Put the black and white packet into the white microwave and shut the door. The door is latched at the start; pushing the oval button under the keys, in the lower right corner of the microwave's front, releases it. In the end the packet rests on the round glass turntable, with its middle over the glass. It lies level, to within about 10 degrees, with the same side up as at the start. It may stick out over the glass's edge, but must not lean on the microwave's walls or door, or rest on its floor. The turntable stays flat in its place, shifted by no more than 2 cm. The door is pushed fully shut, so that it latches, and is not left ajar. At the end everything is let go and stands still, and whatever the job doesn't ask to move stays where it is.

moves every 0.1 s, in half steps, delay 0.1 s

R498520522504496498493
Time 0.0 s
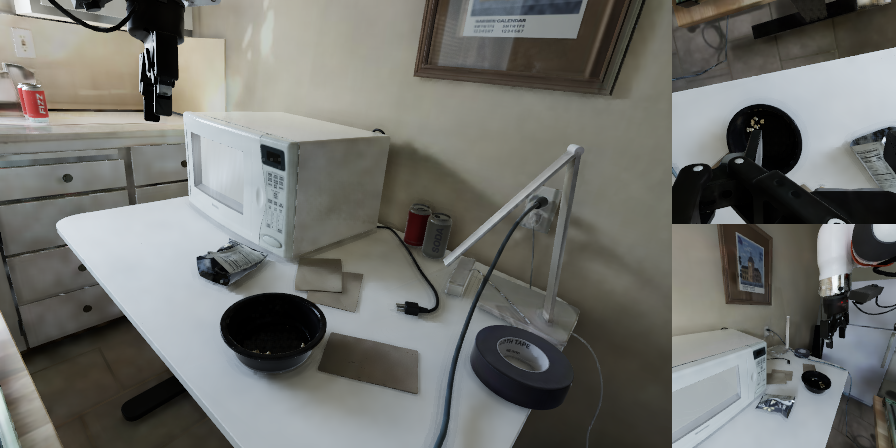C522 R440528388504597475444523579089e374445304

R493542543510494495493
R491546547510494495494
R488558553512494495490
R484562561514494495490
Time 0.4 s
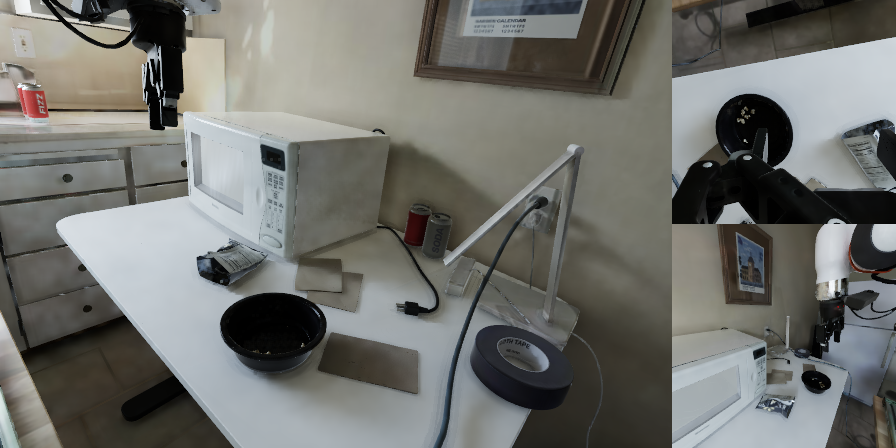C522 R440532393507597479441521578081e376445305

R483568569516494495492
R484556555512496497500
R484558557512496497490
R484560561514496495489
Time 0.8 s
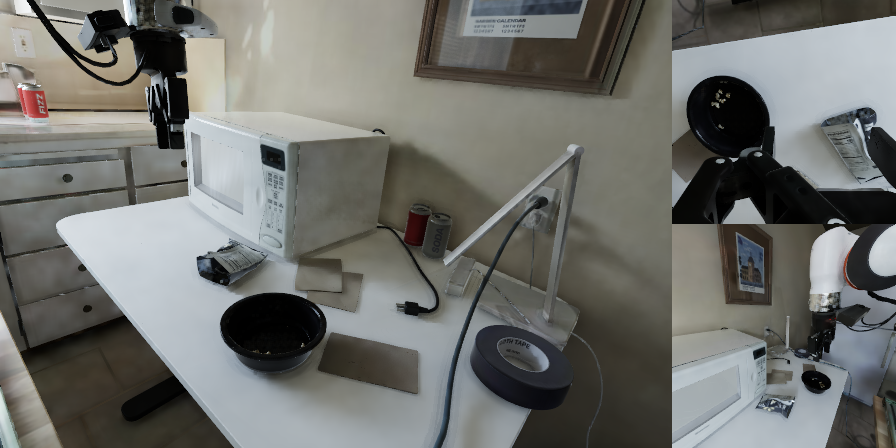C522 R439541402511598485438518576071e378444308

R483566569516494495491
R482556555514496497500
R484558557514496497489
R486560561514494495489
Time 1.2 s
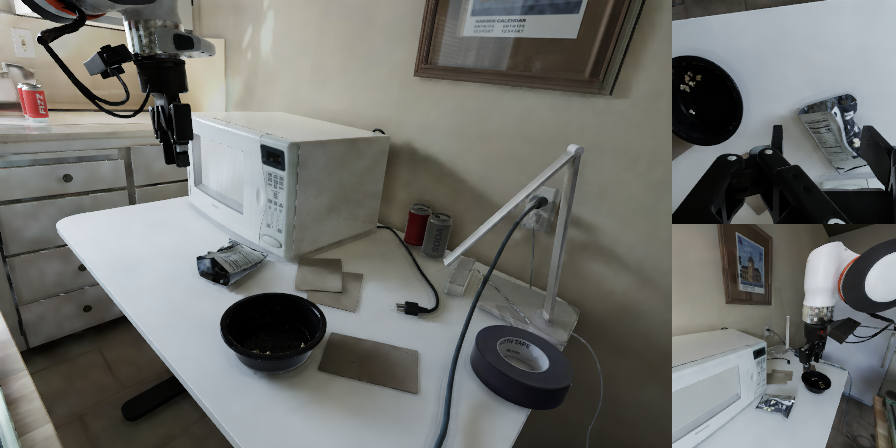C522 R437549411514599492436515575060e381443313

R485566569516494495492
R488556555512494495500
R490558555512494493490
R494560559511494491489
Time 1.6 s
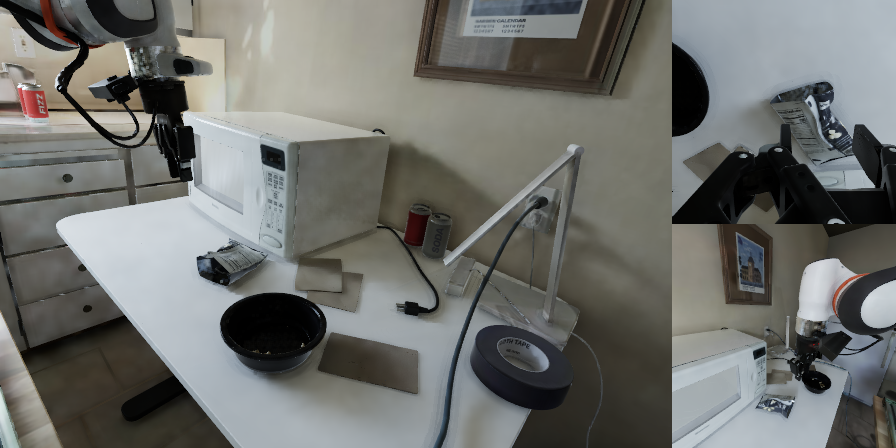C522 R435558420515599500433510573050e385442319

R493566567513494491491
R494556555512494493500
R494558557512494495489
R496560560514494493489
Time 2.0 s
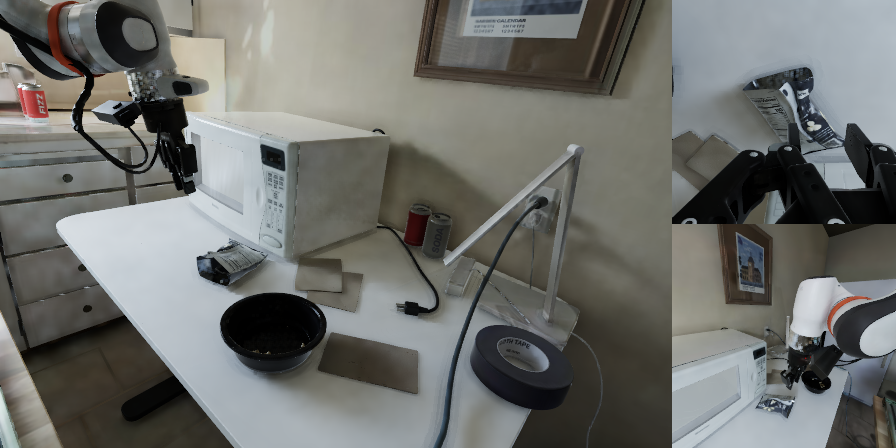C522 R433566428519598507430508571039e391441327

R497564568514494493491
R494554559512496495500
R492556565512494497490
R495558573514494497490
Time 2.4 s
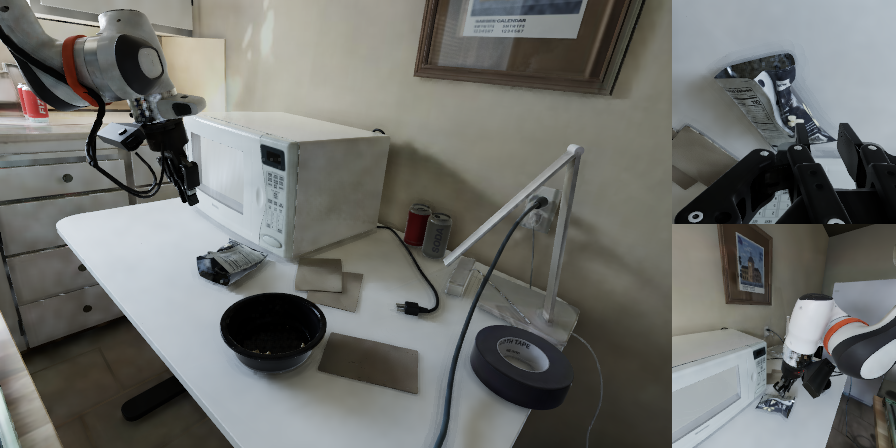C522 R432575436523596514427507568028e398442336

R494564581516494497492
R493554569514496499500
R493558573514496499489
R497560576514494499489
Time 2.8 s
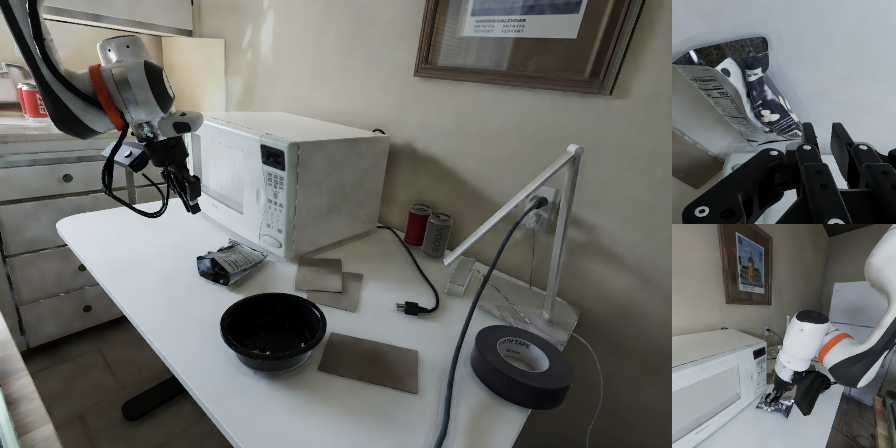C522 R431583444525595521425505565018e407446345

R496566584516492497491
R495556573514494499500
R499564570512496499493
R503568572512496497493
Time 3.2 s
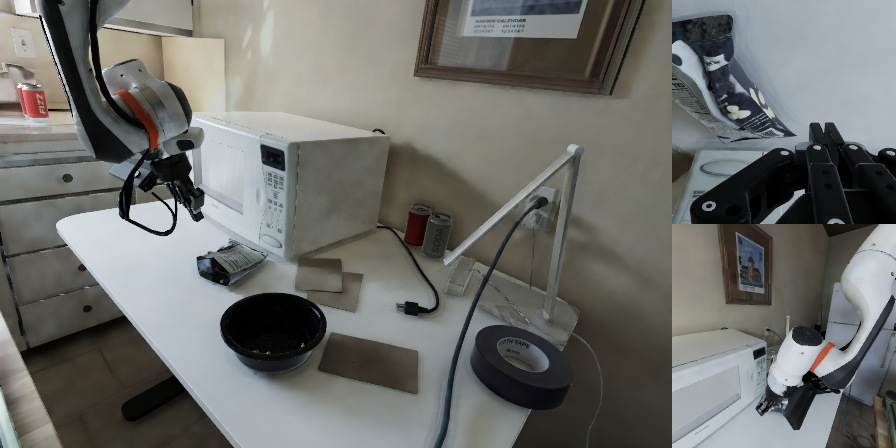C522 R430591453526592528422503562007e416452355

R507572574514496497495
R518582563510496499500
R530590552508498499500
R531574540
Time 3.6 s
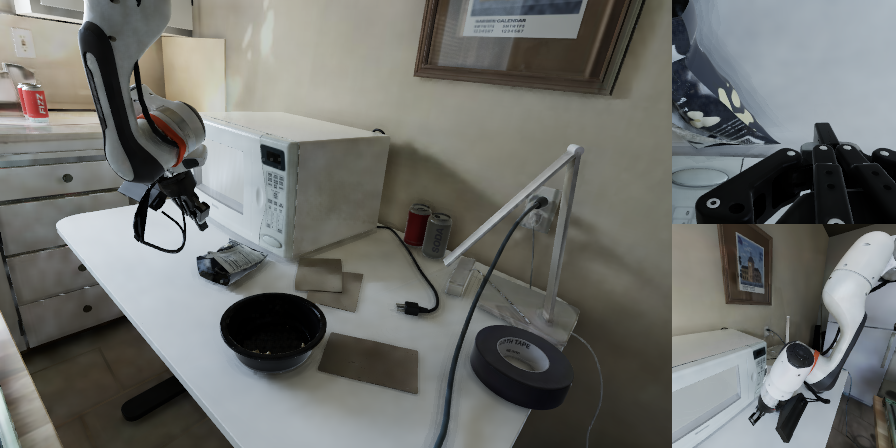C522 R431601460527590533420502561001e422459365

R535558516
R538540495
R541520477
R540506463
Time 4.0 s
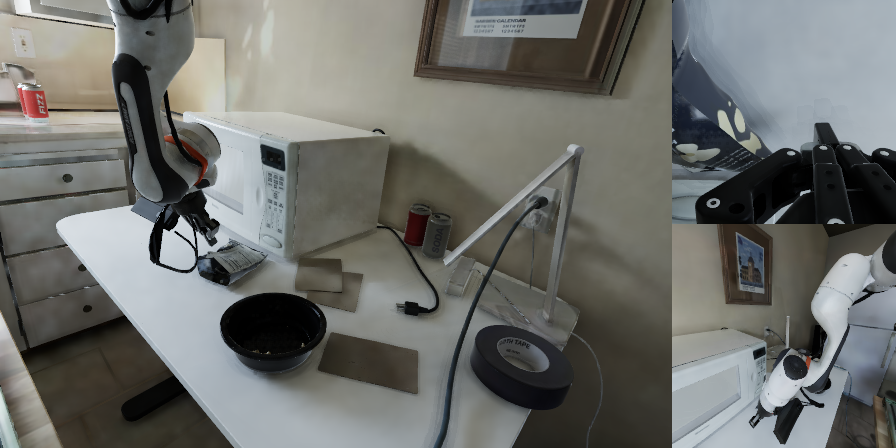C522 R436611460527590534420501560001e426466370

R539498455
R536494445
R534492439
R534488435
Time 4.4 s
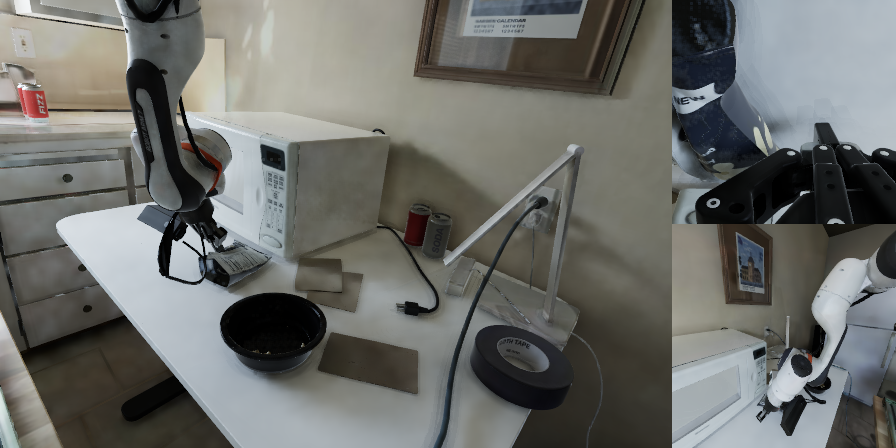C522 R442613455527590535420501560001e429466369

R525482450
R514480465
R499452480
R487426489
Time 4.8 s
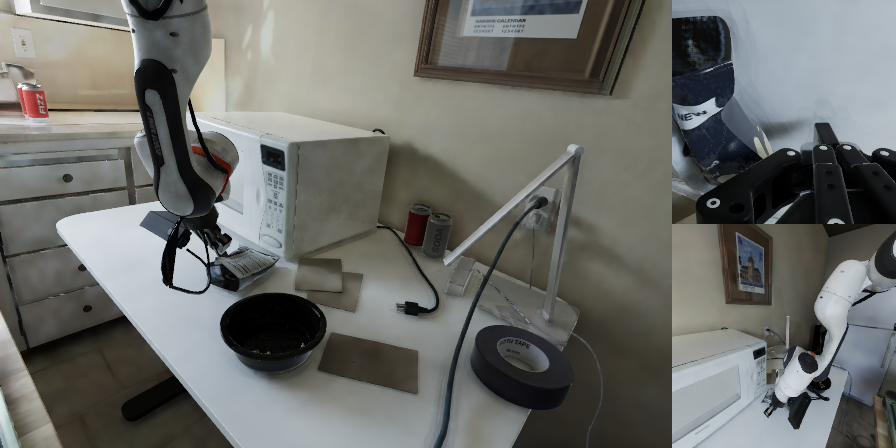C522 R445613450526590534420500560001e430465367

R491388491
R499358488504500496500
R531350482509498489500
R560352472513498485500
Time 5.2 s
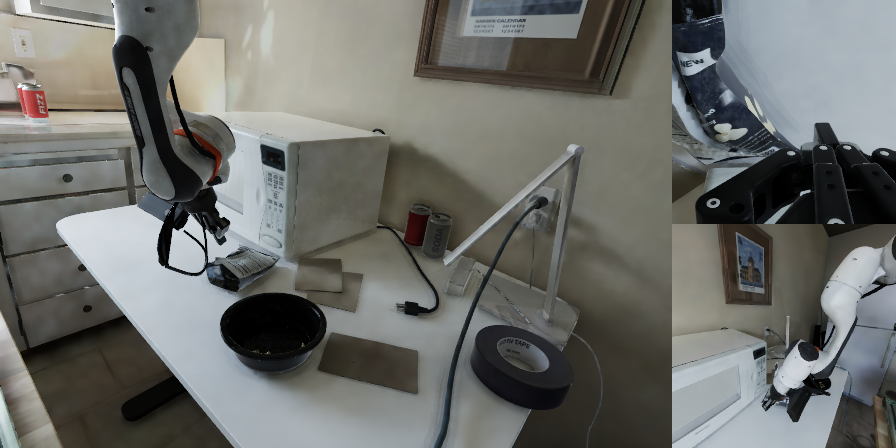C522 R444601452525590536421498561001e426459361

R578366466513500485500
R586380466513500487500
R558418470507500491500
R530450474504500494500
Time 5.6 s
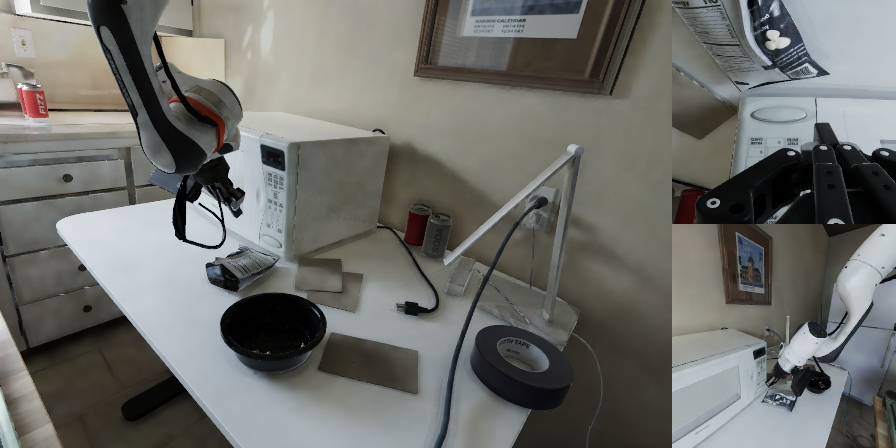C522 R455583451531585542421499561001e420451351

R507476479
R495488484
R497490486
R497488488
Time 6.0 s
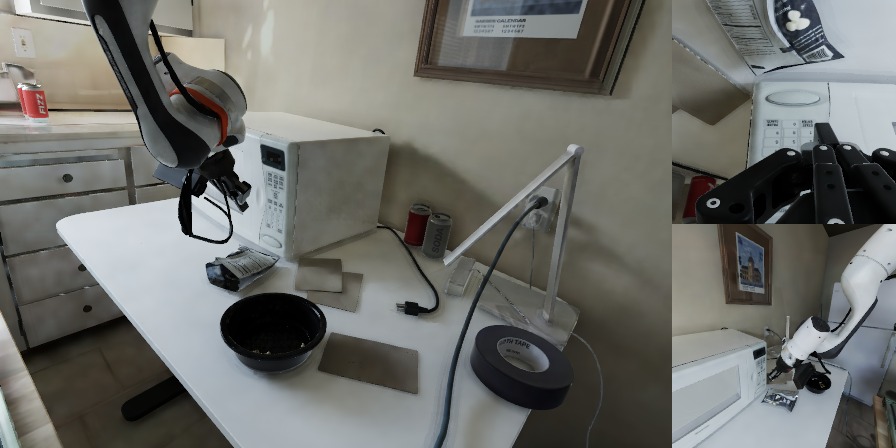C522 R458580449532584543421499561001e418449349

R497488490
R499488490
R499488490
R497488490
R499488490
R499488490
R497488490
R499488490
R499488490
R499488490
R499488490
R499488490
R499488490
R499490490
R499492492
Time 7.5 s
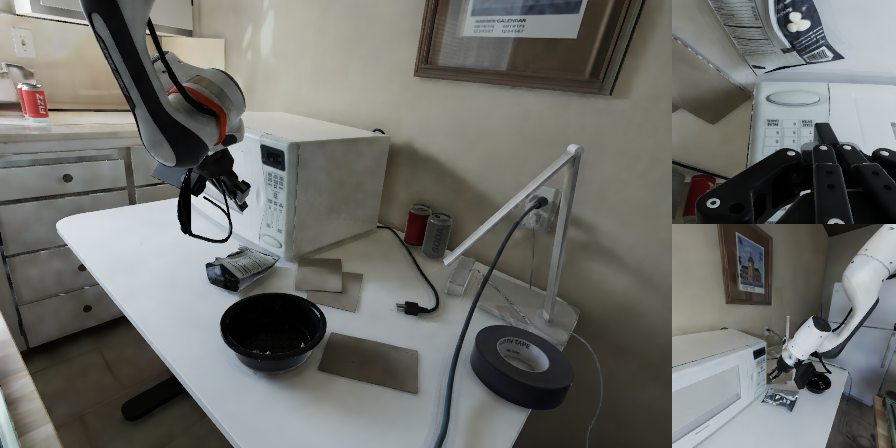C522 R458579448533584543420500561001e418449348

R500496496
hold
hold
hold
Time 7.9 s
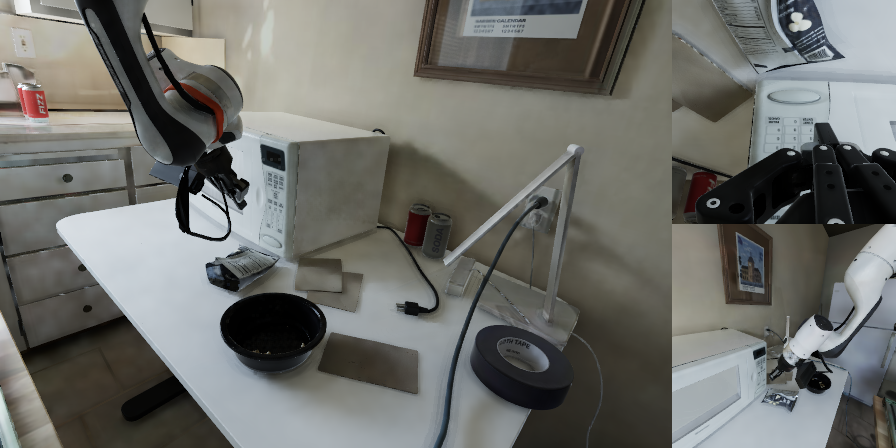C522 R457578448533584543420500561001e417448347

hold
R512530503500498500500
R520560505502496500500
R521558507
R530574530
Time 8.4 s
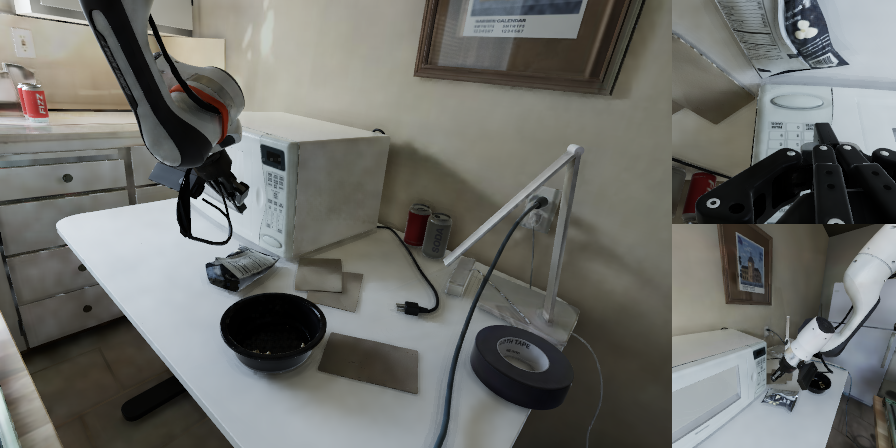C522 R458581446533584544419502559001e418449348

R536580552504500502500
R536586562506498500500
R541594569506498500500
R541598573508498499500
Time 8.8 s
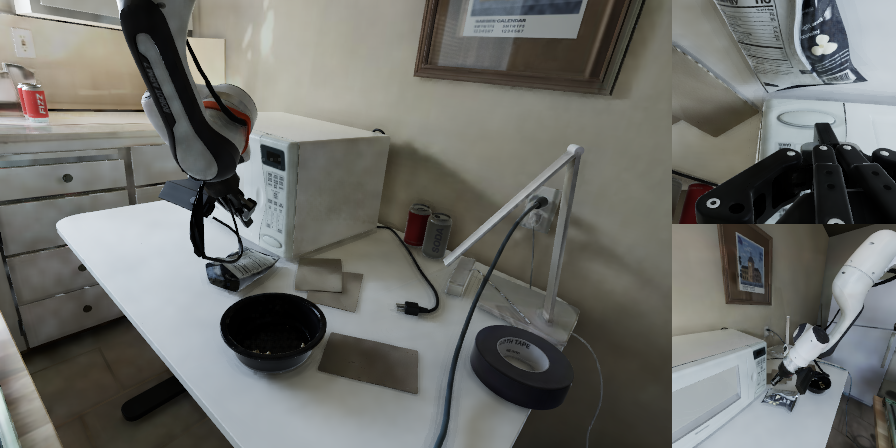C522 R462590447533584544418502558001e425454354

R537584568508500501500
R531576564508500501500
R528568560508502501500
R526552554508502501500
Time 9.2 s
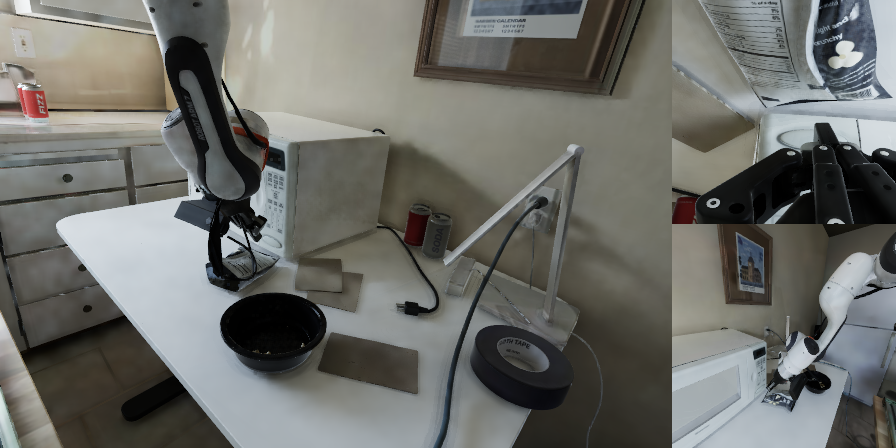C522 R466601453533583545417502556001e434462360

R524540550506502502500
R523528546506502502500
R523520544506502500500
R525516542
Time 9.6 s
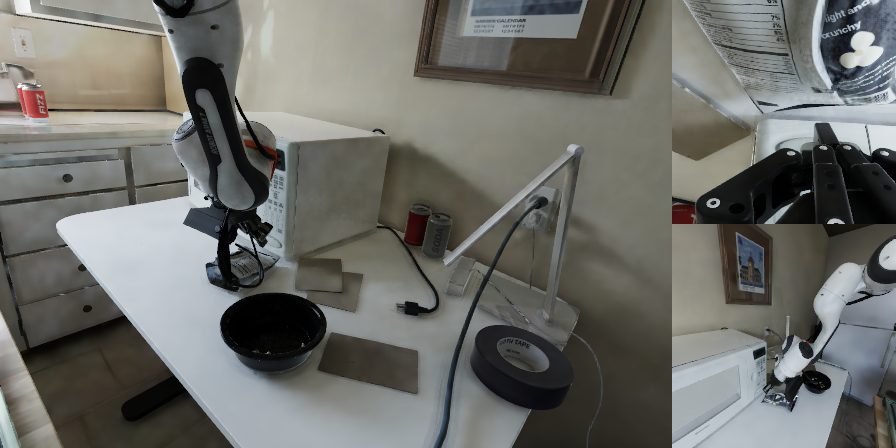C522 R469605457532583545418501557001e438467363

R527516542
R525526540
R520534535
R525536536
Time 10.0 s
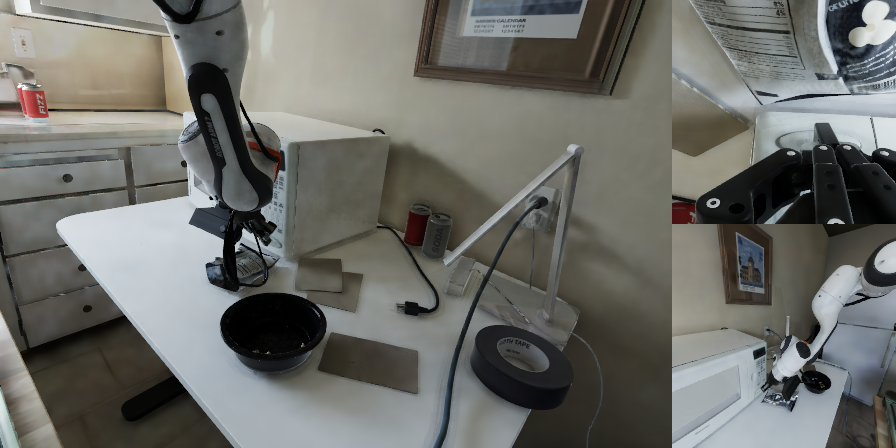C522 R470605459532583546418501557001e439469364

R522530535
R520510531
R520492529
R520488529
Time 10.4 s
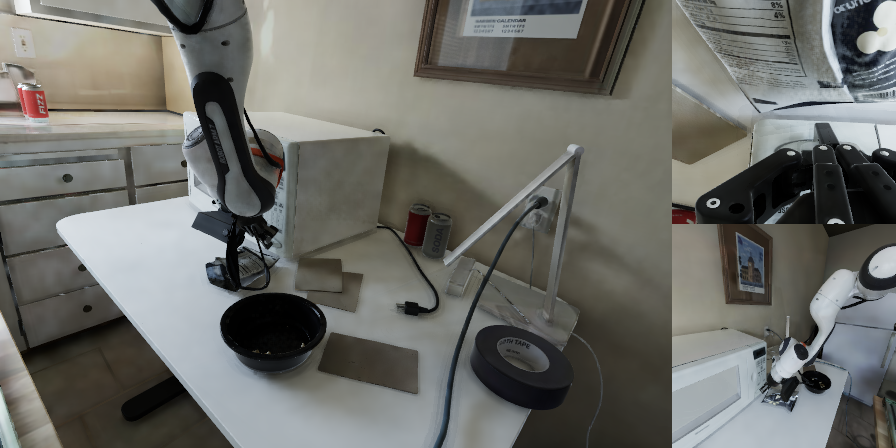C522 R471608460532583546418500557001e440471365

R520488529
R520490529
R520490529
R520490529
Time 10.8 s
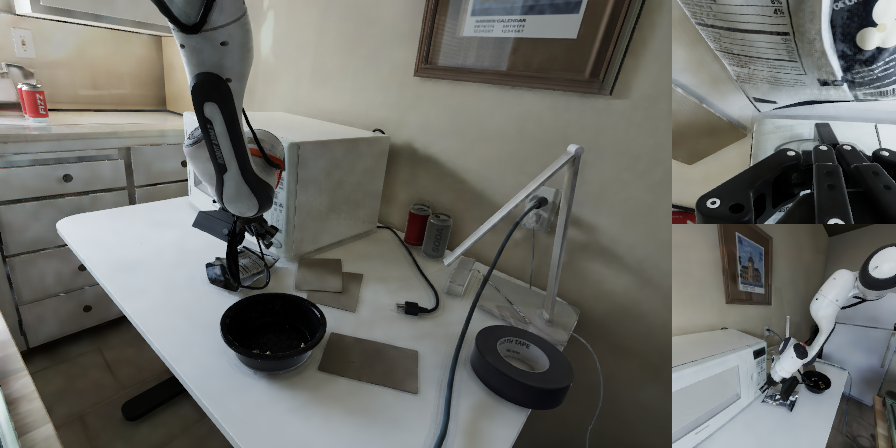C522 R471608460532583545418500557001e440471365

R520490529
R520490529
R518490527
R518490527
R518490527
R518498527
R518504527
R518508527
R518514527
R518518527
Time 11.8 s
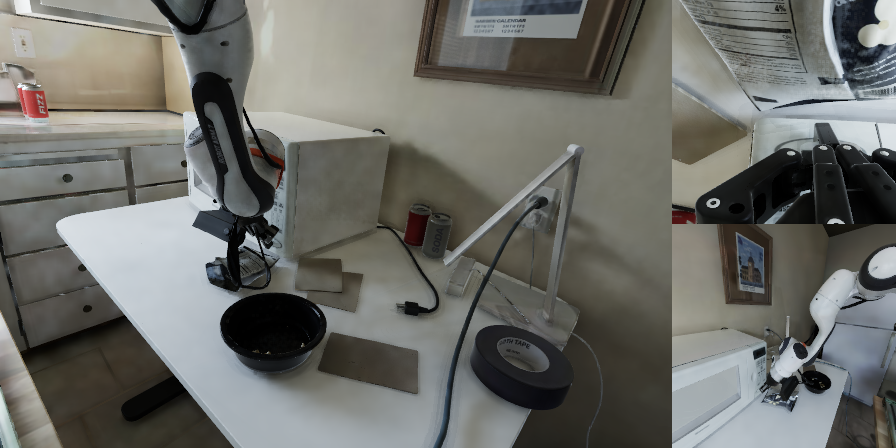C522 R471608461531583545418500557001e440471366

R518522527
R518522525
R518522525
R518522525506502498500
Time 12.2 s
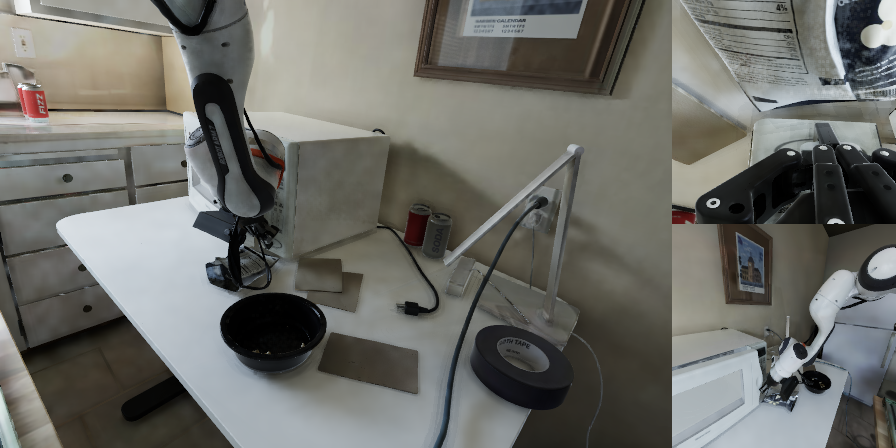C522 R471608461531583546417500556001e440471366

R518520525506502498500
R518522525506504498500
R518520525506504498500
R518520525506504500500
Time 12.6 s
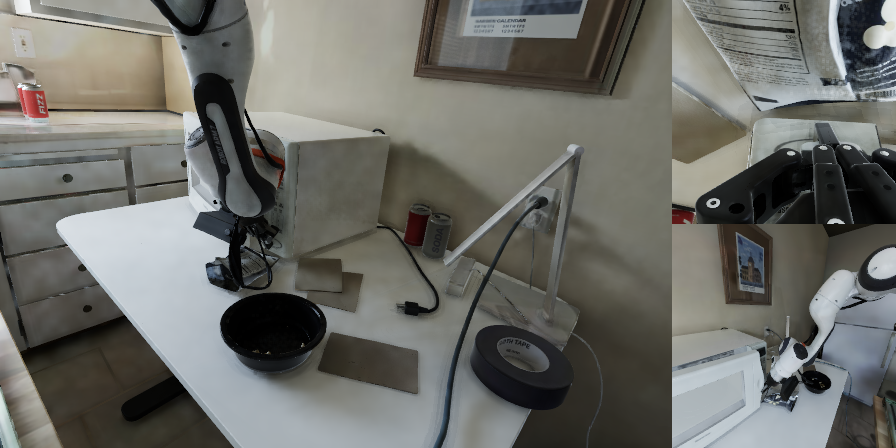C522 R471608461531583546417501556001e440471366

R518520525506504500500
R506500502506504500500
R494478476506504500500
R485446455500504502500
R475414434492506505500
R467408432486504507500
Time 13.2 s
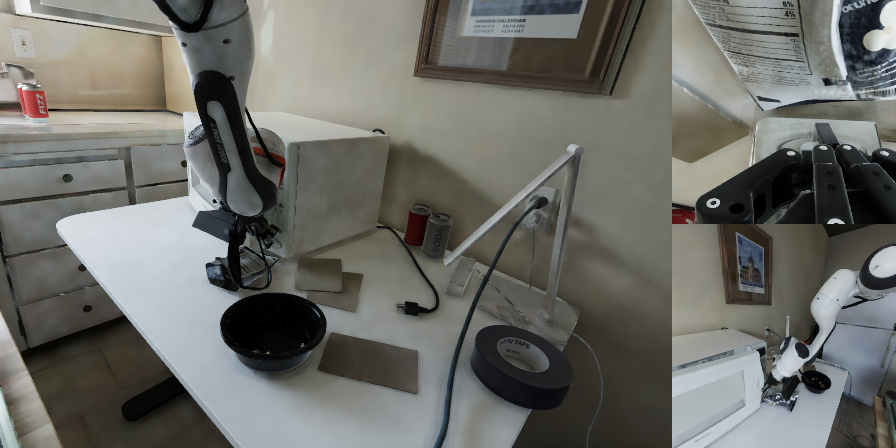C522 R471606459530584546417499556001e440469364

R472408440484504507500
R474428448486502505500
R473442452486502507500
R472456446483500509500
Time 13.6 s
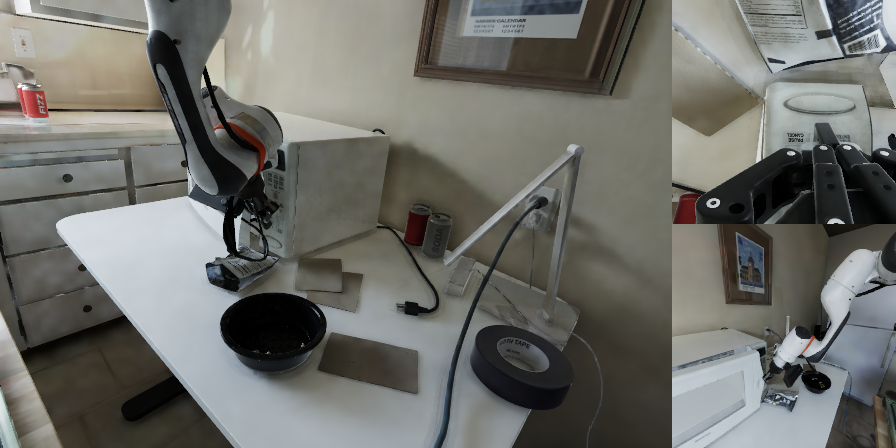C522 R471591456529586542419499558001e431459359

R470470438481498511500
R469460436477500512500e471452424
R465462430473500512500
R465440432469500512500
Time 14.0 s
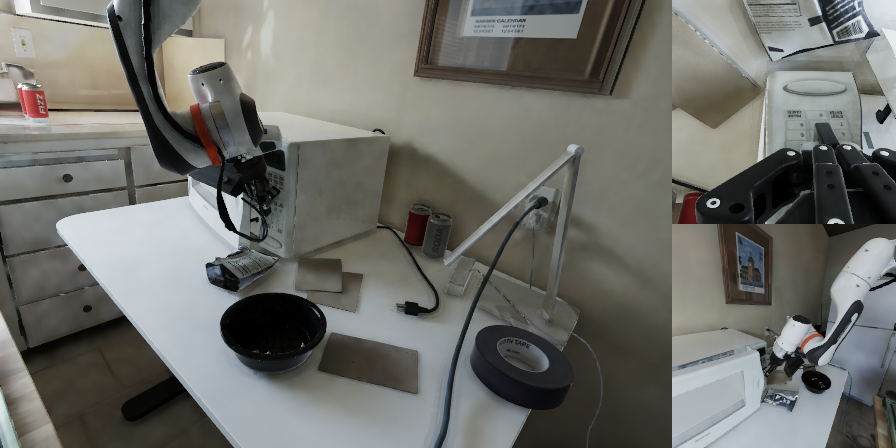C522 R470583455524589538419497559001e426453352

R463448436473498512500
R458424443471500514500
R454404449467504516500
R453382463467506516500
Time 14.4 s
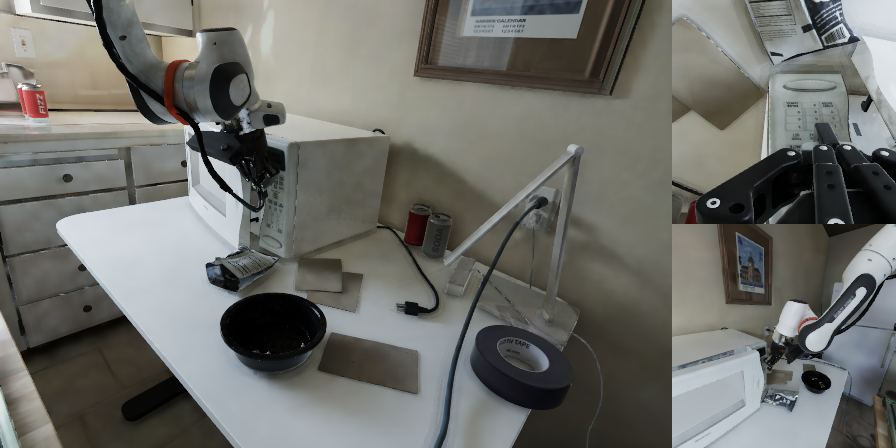C522 R468571451517594529420496560001e419448344

R453364481469508514500
R455360493471510514500
R456362501473512516500
R463376523473514518500
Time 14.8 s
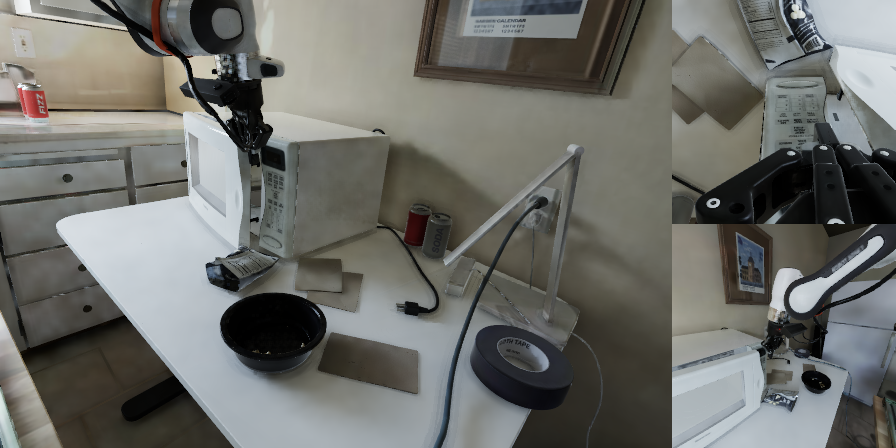C522 R462550451512598517423499564001e407444340

R467388544475516520500
R479436568479516519500
R496482584481514515500
R508520590485512515500
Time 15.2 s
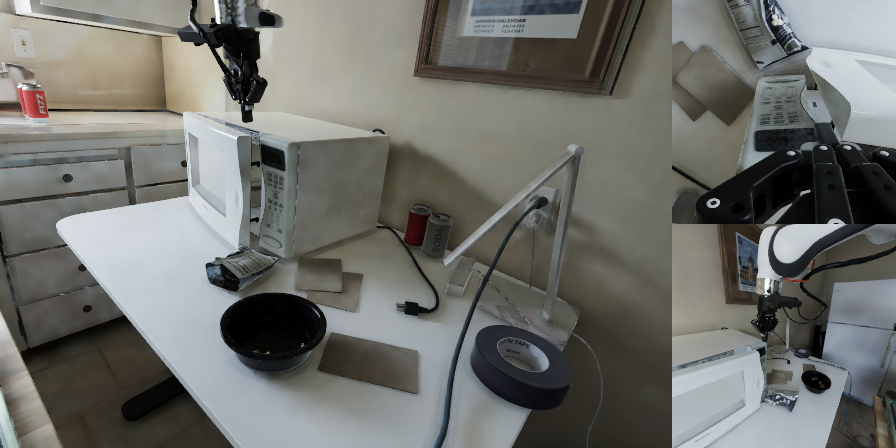C522 R457529458507599507426500567001e410446343

R511536573487510515500
R514540563489510513500
R516536551489510509500
R513528543488510505500
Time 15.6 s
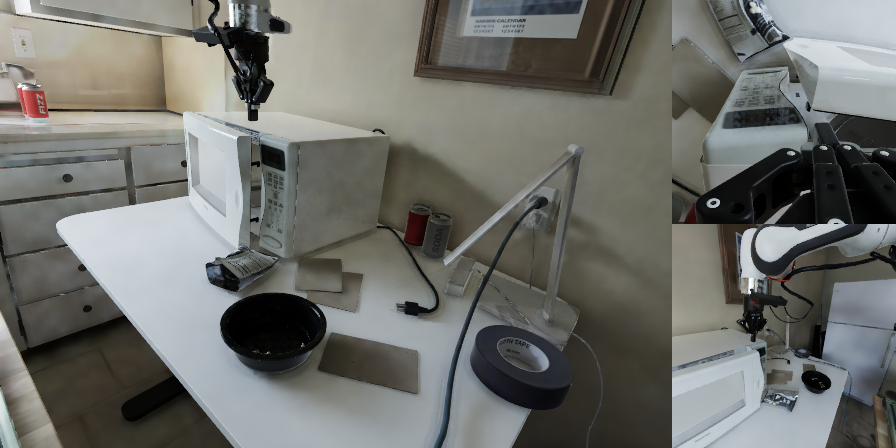C522 R458532468502600506427498568001e422451350

R511524537488510503500
R510522529490508503500
R510522521490508503500
R511522513490508501500
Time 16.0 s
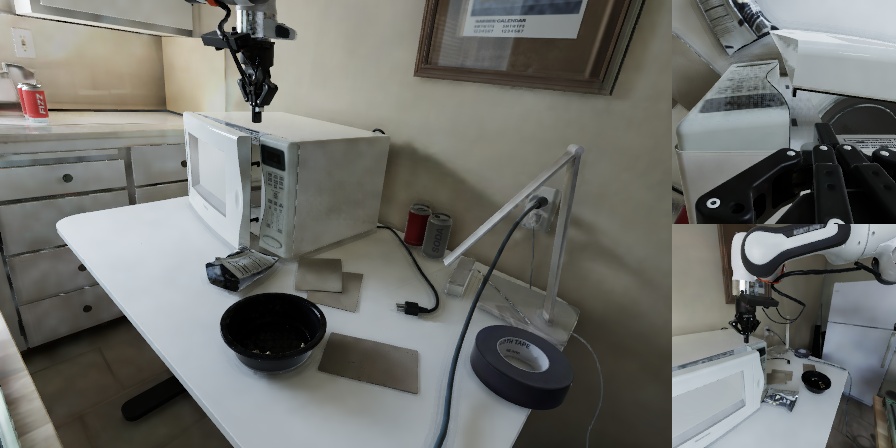C522 R459534475500600505428497569001e428456356

R513522511490508501500
R511522509490508501500
R511522509488510499500
R510520503488510499500
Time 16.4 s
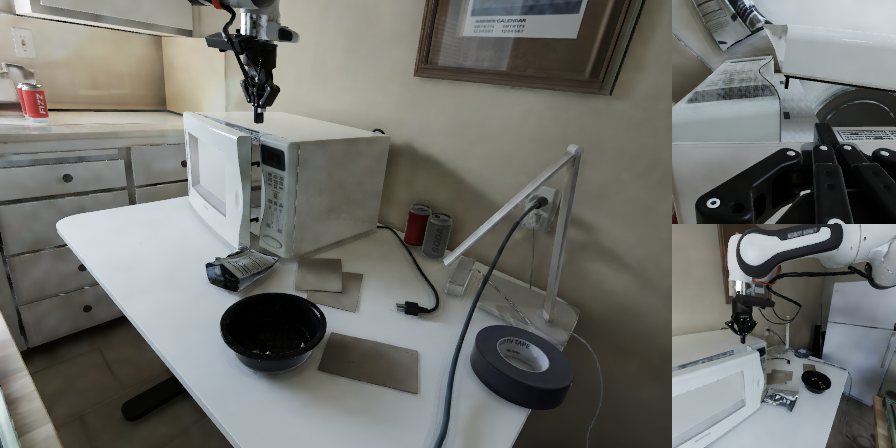C522 R459534478499600505428496569001e430459359

R510520499490508499500
R510518493490508499500
R509518489490508499500
R509518487490508499500
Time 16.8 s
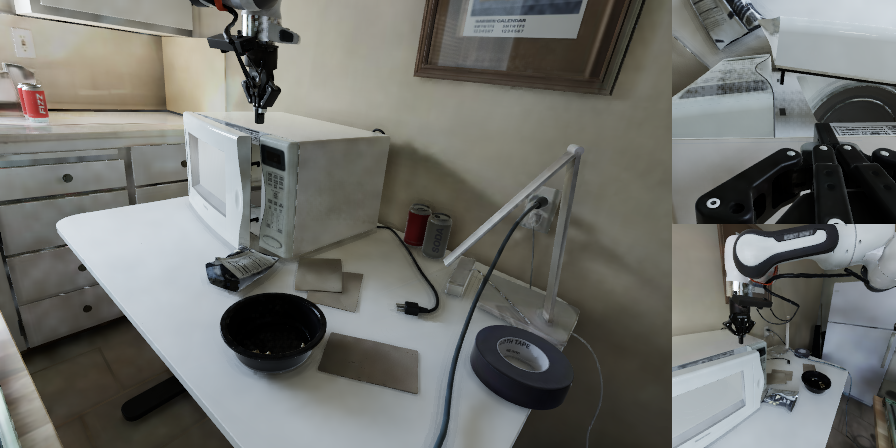C522 R459535480499600504428496569001e431461361

R509518487490508499500
R507518487490508497500
R507518487490508497500
R507518487490508497500
R509518487490508499500
R509518485490508499500
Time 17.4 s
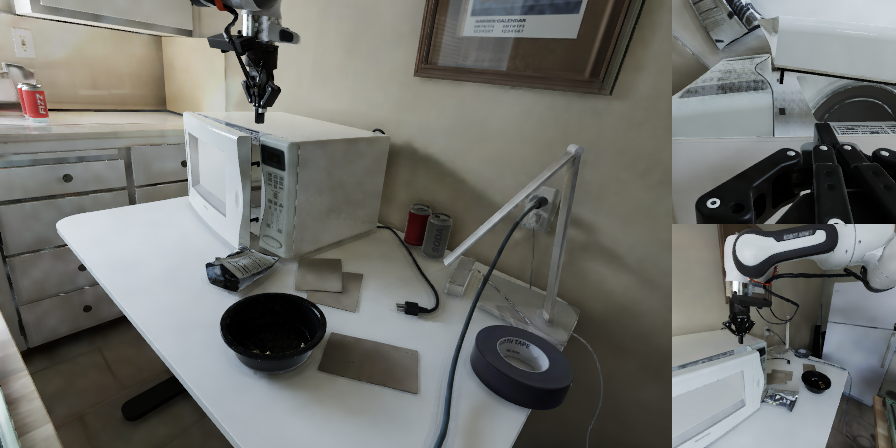C522 R459535480499600503428497570001e431461361

R507516491494506498500
R507514491494504498500
R505512492494504498500
R505510492494504498500
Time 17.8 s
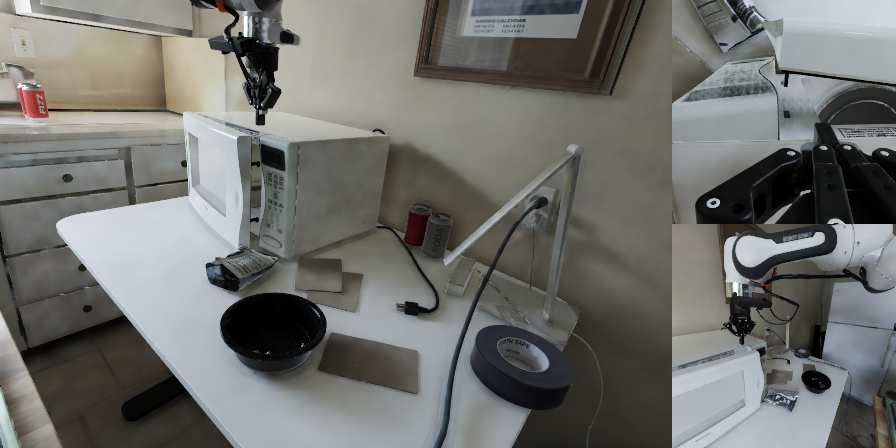C522 R460536480499600502429498570001e431461361

R505510492494504498500
R506510494494504498500
R504512494494504498500
R504512494494504498500
R503512492494504498500
R505512492494504498500
R505510492496504498500
R505510492496504498500
R505510492496504498500
R505510492496504498500
R505510492496504498500
R505510492496504498500
R504510494
R502506496
R500504496
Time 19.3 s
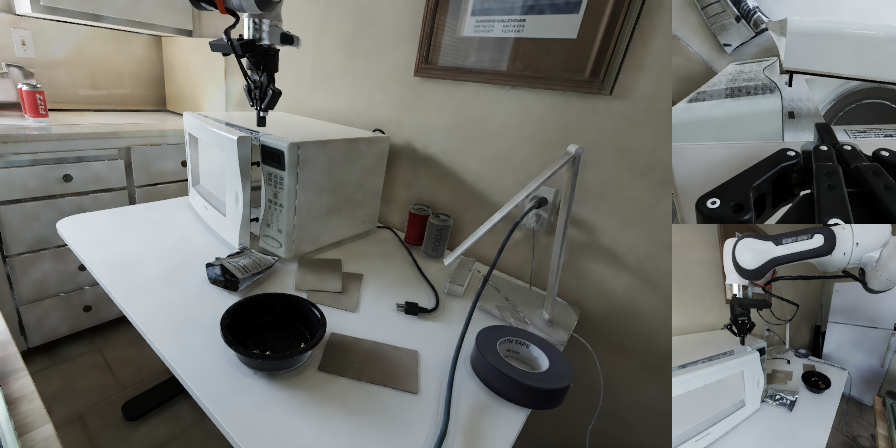C522 R460537479500600501430499571001e432462362

R498502496
R498500496
R498500496
R495522492
R493542490
R491560487
R491570489
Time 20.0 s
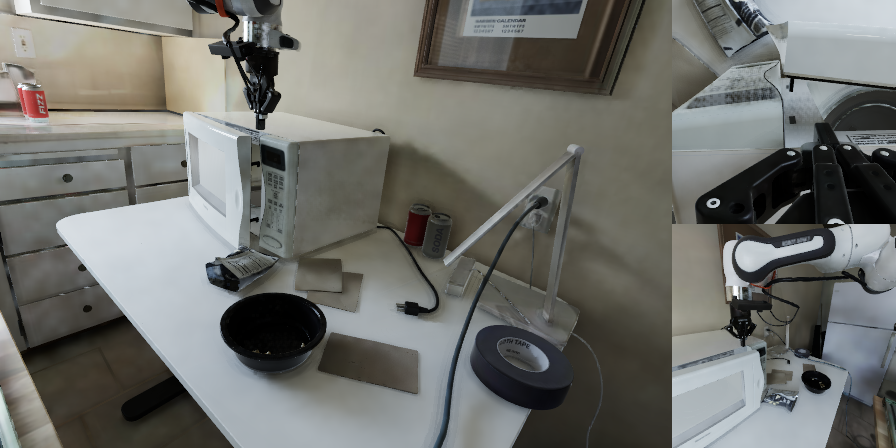C522 R460539478500600500430500572001e432462362

R493554492
R498534494
R477514482
R454504467
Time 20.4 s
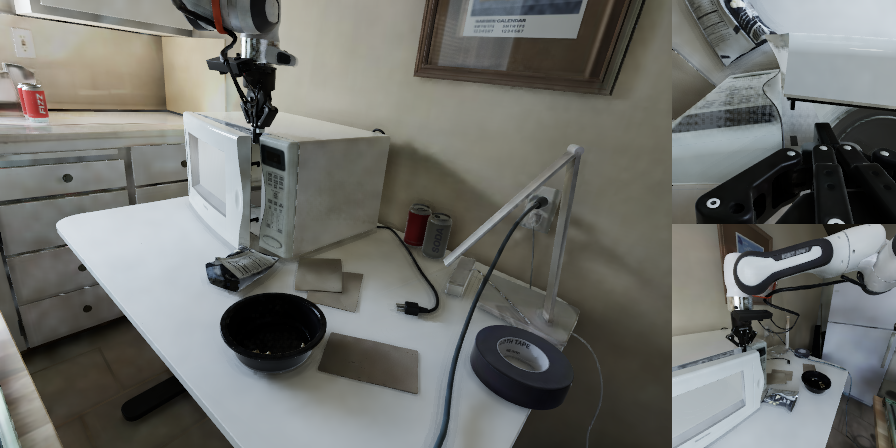C522 R458547477499600498430501571001e432462362

R429500455
R410494444
R406492440
R402494441
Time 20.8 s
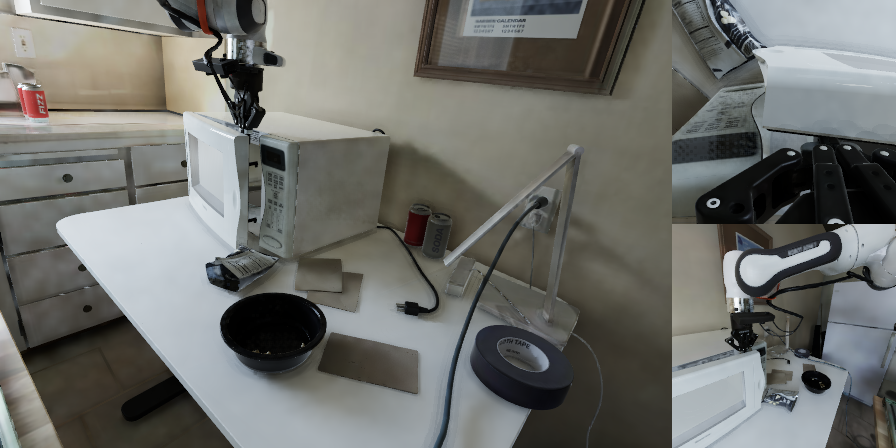C522 R450547475499600499429500571001e429458359

R402498443504502500500
R400500447504504502500
R427502455504504502500
R429502461506504502500
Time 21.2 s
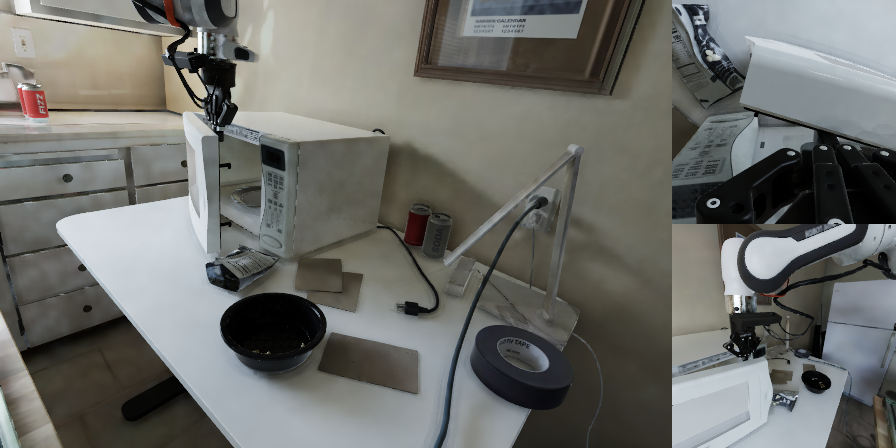C522 R435546469498600499429499571001e422452354

R426502467508504501500
R414502470510504503500
R430502473508504501500
R426502477508504501500
